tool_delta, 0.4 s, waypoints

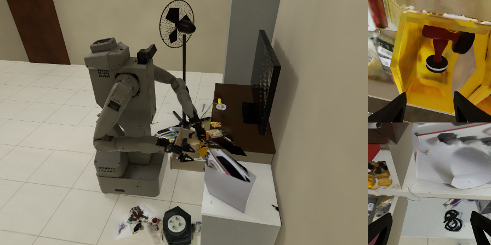R 59 1105 1219, 93 35 -12, -13 -1 -99, 89. L 166 1207 1503, 43 89 -18, 8 16 98, 51. Camera 1641, 0 56 83, 100 0 0

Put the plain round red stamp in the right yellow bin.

L502504447499502500508
